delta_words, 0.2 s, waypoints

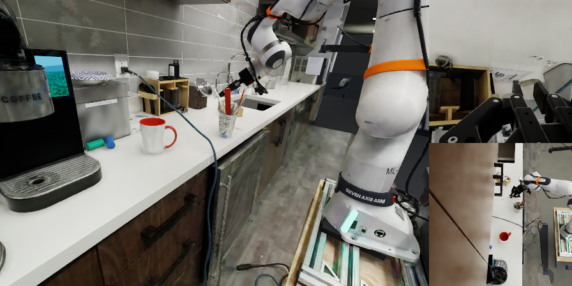R 54 181 1013, -75 65 8, -17 -7 -98, 20. Camera 554, 4 40 92, 100 -9 0

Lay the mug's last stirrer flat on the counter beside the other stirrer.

R right 21 down 27 near 4 tipaway 2 ccw 3 tipleft 3 close 20
